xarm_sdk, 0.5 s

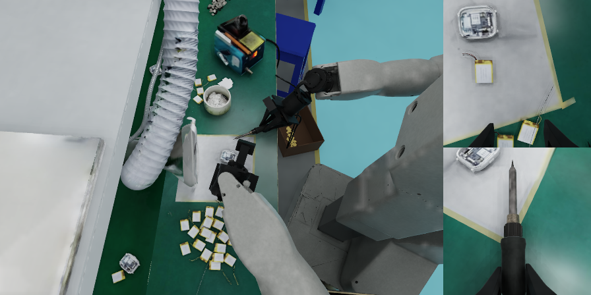R 430 -14 27, 43 55 -72, 78 -63 -1, 19. L 423 216 95, 5 -30 -95, -99 -15 0, 39. Camera 353 433 807, 19 -37 -91, -89 -46 0
right.set_servo_cartesian([430.1, -14.3, 26.8, -179.5, -44.2, 50.8])
right.set_gripper_position(182)
left.set_servo_cartesian([422.9, 215.8, 95.2, -179.7, -17.9, -81.4])
left.set_gripper_position(371)

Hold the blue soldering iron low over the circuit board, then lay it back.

right.set_servo_cartesian([418.7, 11.6, 25.3, -179.5, -44.5, 52.5])
right.set_gripper_position(0)
left.set_servo_cartesian([421.4, 216.6, 93.5, -180.0, -17.9, -81.6])
left.set_gripper_position(386)
